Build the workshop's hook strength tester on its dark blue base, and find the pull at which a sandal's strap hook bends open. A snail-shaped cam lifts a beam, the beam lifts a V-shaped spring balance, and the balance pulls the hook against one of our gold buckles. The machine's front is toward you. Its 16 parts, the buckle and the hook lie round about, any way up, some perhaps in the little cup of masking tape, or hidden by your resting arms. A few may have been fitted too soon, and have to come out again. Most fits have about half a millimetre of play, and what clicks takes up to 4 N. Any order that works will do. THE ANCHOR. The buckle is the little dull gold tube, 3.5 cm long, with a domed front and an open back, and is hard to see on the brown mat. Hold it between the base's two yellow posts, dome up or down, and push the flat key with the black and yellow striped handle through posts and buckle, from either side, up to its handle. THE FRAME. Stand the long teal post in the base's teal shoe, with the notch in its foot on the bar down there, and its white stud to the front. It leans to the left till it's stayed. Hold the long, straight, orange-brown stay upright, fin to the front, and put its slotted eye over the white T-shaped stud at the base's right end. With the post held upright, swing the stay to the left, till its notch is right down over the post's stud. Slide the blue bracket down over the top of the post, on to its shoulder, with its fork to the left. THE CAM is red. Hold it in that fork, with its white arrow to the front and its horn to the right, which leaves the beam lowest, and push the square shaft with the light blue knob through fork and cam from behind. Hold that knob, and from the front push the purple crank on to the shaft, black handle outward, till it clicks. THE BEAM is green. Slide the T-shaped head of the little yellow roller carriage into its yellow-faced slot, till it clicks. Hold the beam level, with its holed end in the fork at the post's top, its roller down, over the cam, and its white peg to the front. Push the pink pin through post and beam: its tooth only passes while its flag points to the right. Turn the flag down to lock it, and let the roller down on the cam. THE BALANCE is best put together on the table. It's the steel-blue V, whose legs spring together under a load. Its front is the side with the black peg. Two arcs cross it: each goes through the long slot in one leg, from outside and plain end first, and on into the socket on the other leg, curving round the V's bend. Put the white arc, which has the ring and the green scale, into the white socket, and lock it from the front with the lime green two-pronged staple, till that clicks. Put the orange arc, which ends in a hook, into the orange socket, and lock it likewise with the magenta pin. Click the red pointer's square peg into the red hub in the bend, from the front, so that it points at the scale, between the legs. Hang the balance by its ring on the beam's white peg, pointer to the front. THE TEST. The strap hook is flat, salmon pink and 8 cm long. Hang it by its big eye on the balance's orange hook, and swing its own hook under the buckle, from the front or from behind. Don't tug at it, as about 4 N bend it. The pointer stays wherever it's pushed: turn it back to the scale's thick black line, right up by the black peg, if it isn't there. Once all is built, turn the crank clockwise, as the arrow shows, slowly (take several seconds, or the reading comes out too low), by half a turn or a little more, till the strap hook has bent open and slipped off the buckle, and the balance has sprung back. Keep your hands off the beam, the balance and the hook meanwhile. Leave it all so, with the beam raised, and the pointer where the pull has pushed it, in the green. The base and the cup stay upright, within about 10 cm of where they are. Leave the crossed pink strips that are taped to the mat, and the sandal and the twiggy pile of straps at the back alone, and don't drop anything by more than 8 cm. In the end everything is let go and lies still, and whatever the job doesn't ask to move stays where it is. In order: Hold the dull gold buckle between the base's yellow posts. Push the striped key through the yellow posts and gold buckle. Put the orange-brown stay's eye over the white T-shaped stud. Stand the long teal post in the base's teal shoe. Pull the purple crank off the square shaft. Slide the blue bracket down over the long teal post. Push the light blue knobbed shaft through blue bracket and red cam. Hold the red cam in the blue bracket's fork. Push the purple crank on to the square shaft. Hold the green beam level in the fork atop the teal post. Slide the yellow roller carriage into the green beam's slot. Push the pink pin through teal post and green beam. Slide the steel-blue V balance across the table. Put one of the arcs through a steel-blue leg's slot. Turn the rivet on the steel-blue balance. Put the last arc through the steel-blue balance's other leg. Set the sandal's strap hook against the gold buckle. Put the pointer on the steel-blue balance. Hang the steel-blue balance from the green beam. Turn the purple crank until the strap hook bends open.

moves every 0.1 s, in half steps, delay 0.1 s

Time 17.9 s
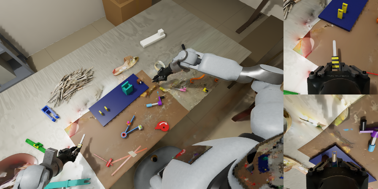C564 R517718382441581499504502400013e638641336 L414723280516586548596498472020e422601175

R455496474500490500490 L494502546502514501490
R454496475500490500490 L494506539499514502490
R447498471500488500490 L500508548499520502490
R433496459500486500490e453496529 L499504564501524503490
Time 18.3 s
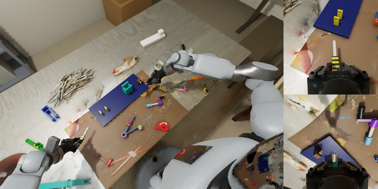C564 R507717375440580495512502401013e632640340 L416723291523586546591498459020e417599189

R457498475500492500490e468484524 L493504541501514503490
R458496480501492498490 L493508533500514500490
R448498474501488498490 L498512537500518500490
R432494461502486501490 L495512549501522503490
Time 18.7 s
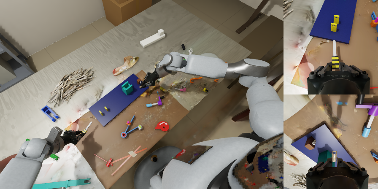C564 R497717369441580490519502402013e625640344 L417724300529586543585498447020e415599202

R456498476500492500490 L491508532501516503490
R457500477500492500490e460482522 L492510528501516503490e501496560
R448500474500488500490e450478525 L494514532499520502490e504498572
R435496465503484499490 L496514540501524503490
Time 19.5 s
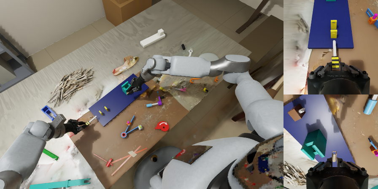C564 R476716357443580482534503406013e606639350 L418728313537586535570498429020e416601225

R456496476500492500490e453478515 L510502521e508488536
R460500484503490499490 L497500508
R447502475503488499490 L493500500
R431498463500484500490 L495498504
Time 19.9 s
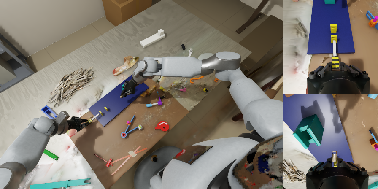C564 R466715350444580477541503409013e596637352 L421729316538586534568499427020e416600230

R456498476500490500490 L495498504
R459504483502488501490 L496498502
R450510475503482499490e431480501 Le505488515
R435508465500480500490e412478496 Le505488518
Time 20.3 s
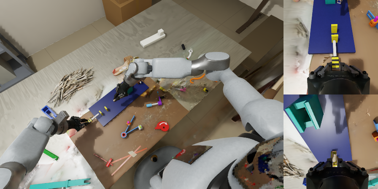C564 R456716344446579472550503414013e584636351 L420728316538586535568499427020e417599230

R457504482501488498490
R461510487501488498490
R456512479501482498490
R451510476502482501490
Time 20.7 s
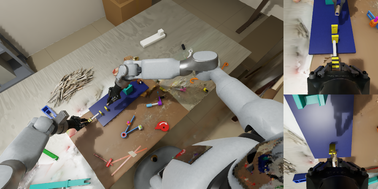C564 R446717338450579465560503420013e571634350 L420728316538586535568499427020e417598232

R461508487502486501490
R474508493501490498490
R481512497501494498490 Le505490515
R487516499 Le504490517
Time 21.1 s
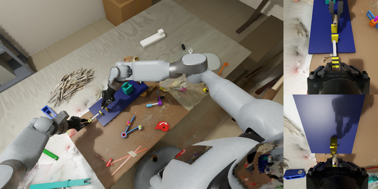C564 R439718333453579461568503426013e560633346 L420728316538586535568499427020e417598232

R493518500503498499490e480492494
R496516500e482492495
R496512502503496499490
R493508503
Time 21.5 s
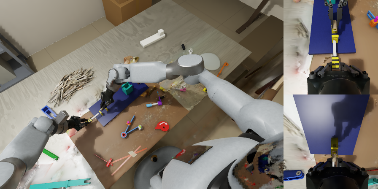C564 R437721333454580460569503428013e556633345 L420728316538586535568499427020e417597233

R496510500
R496510500
R498510499500498500490
R500506500 Le504494512
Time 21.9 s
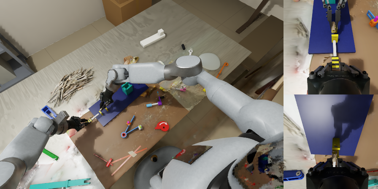C564 R436723332454579460569504428013e555633344 L420728316538586534568499427020e418596234

R502504501 Le504494512
hold
hold
hold
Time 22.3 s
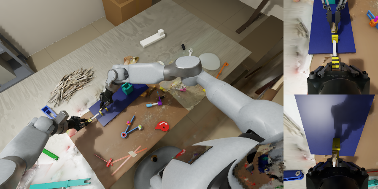C564 R436723333454579460570504428013e554634343 L420728316538586534568499427020e418596235

hold
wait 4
R500500496
R503500492
R503500492498500499490
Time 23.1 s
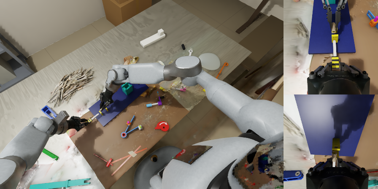C564 R436723332455580460570504429013e554634343 L420728316538586534568499427020e418596235

R502502497
hold
hold
hold
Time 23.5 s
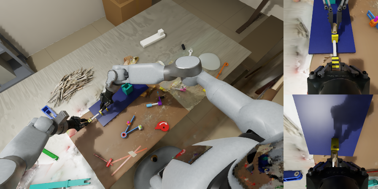C564 R436724331455580459570503429013e554634343 L420728316538586534568499427019e418595235

hold
R501504498
R501506498501500498490
R500508500
R498508499
R499510502
R500512500
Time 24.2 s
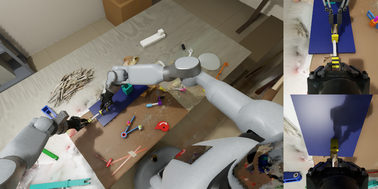C564 R436725331456580459570503429013e554634343 L420728316538586534568499427019e418595235

R499508502
hold
hold
hold
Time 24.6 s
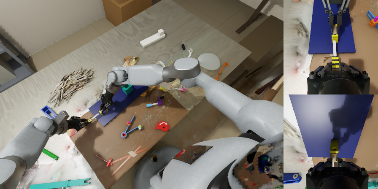C564 R436726331456580460570503429013e553635342 L420728316538586534568499427019e418595235

hold
R500502500
R500506500
R500508500
R502508501
R502508501
R500508500500502500490
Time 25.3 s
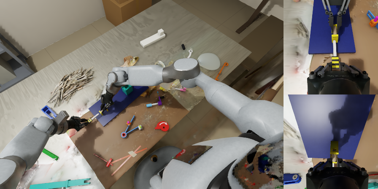C564 R436728331456580460570503429013e553635342 L420728316538586534568499427019e418595235

R499504502
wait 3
L502500501
L506500502501500498490
L509498504
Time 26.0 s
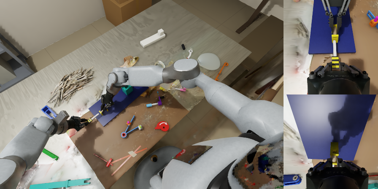C564 R436728331455580460570503428013e553636342 L420728317538586535568499427019e418596235

L511500505502500497490
L515500507
L513502509
L513502509
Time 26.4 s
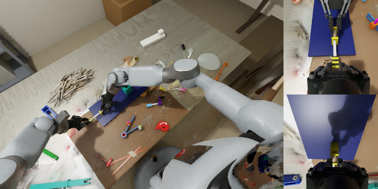C564 R436728331455580460570503428013e553636342 L422728318539585536568499427019e418596235

L511502505
L510500507e506494513
L509500508e505494515
L511500509
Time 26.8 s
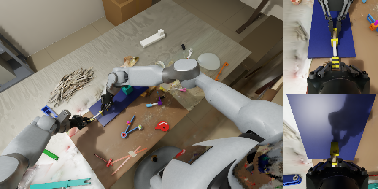C564 R436728331455580460570503428013e553636342 L423728319539585535568499427019e419595237

L513498513
L507500507
L505500503
hold
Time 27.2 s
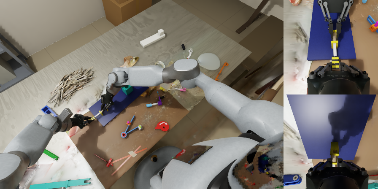C564 R436728331455580460570503428013e553636342 L425728320539585535568499427020e419595238

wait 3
L507500507
L513500513
L518498516
L518498516500498500490
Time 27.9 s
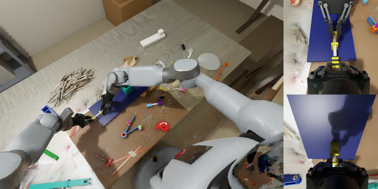C564 R436728331455580460570503428013e553636342 L426728321539585535568499427020e419595239

L516500515
L515498514
L514498516
L513498513
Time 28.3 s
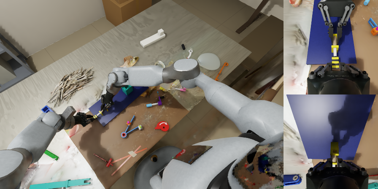C564 R436728331455580460570503428013e553636342 L428728323538586535569498428020e420595240

L515498517
L519498519
L522496521
L523496524e507494519
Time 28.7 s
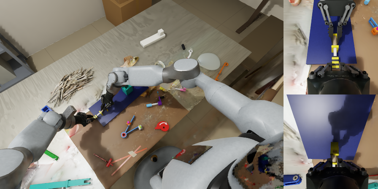C564 R436728331455580460570503428013e553636342 L428729323538586534569498428019e420595241

L522494521e508494517
L522492521
L522492521
L522492521
